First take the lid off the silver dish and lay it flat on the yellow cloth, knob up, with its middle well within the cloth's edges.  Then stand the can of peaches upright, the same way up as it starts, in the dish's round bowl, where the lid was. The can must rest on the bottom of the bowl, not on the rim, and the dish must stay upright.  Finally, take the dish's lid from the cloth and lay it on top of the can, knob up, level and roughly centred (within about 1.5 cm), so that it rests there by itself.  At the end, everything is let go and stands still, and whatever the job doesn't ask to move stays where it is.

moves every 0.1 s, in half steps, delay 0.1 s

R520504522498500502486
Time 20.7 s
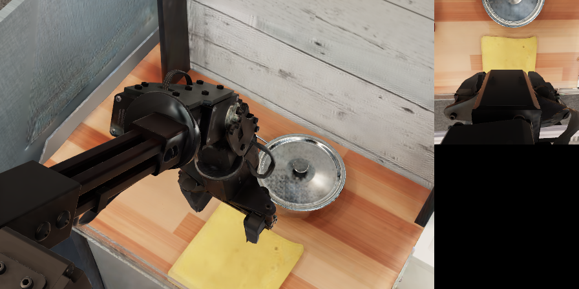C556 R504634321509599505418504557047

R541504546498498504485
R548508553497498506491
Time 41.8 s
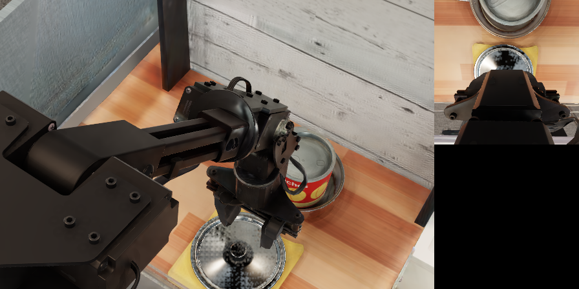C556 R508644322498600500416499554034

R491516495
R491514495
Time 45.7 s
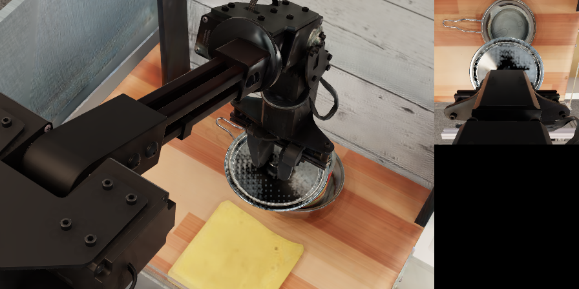C556 R516629334499600499417499556016

R525512530
R516518518
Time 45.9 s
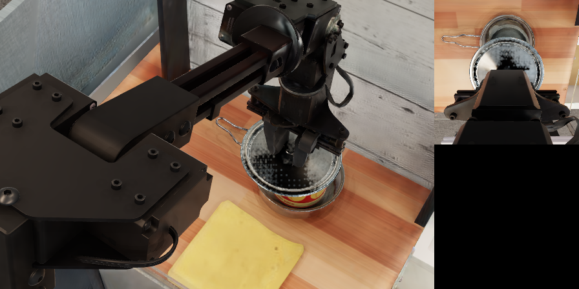C556 R519631337498600499417499556016

R514522515
R514522515
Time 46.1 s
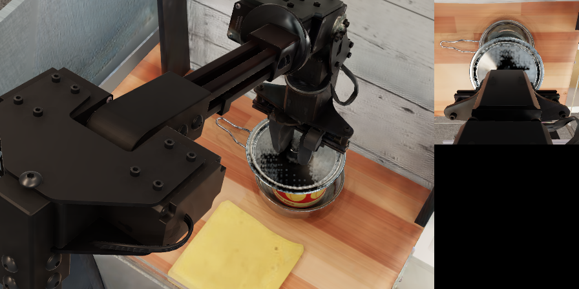C556 R520634338497600497417499556016

R512518515
R509512513
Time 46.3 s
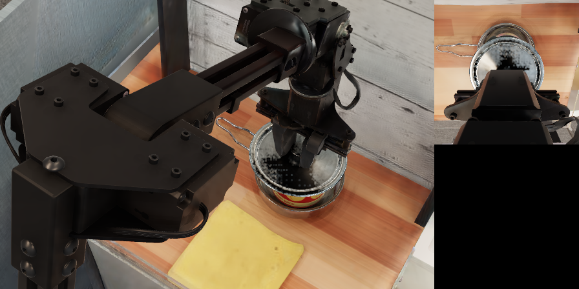C556 R521636340497600497417499556016

R507510511
R507508509
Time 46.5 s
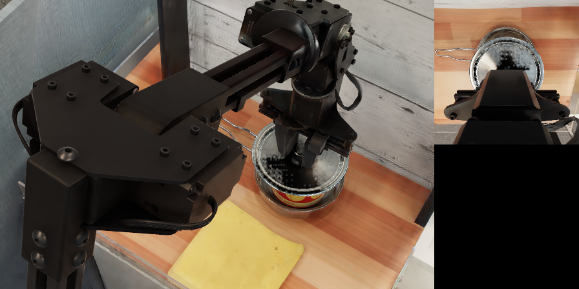C556 R521637340497600497417499556016

R509508509
R509510509
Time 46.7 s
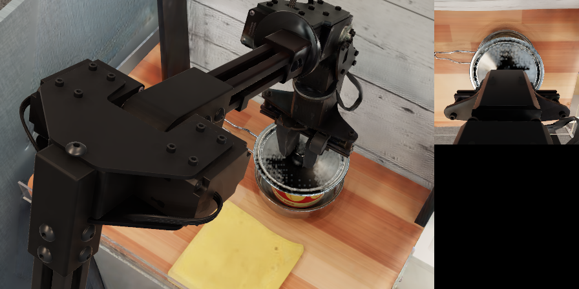C556 R522638341497600497417499556016

R507506509
R505502506
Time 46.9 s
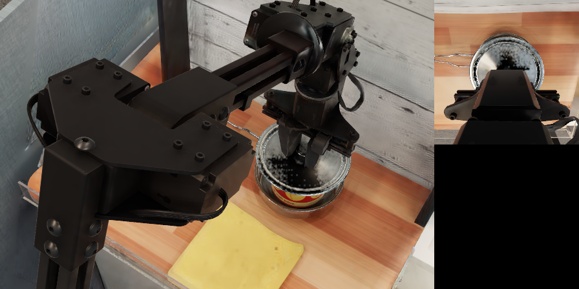C556 R522638342498600498417499556016

R504500502
hold
